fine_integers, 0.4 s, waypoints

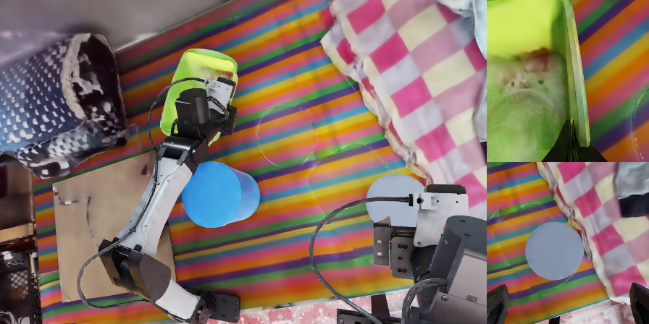R 273 -276 306, 46 -1 -89, 1 -100 2, 98. L 549 153 116, 65 -1 -76, -30 -92 -24, 2. Camera 302 -193 871, 11 36 -93, 4 -93 -35
27315,-27598,30611,30407,253,7412,9820,54893,15254,11618,-27765,5576,-10271,245

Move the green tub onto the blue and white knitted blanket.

27323,-27597,30618,30405,251,7420,9820,58632,25882,8552,-27368,-584,-8643,0
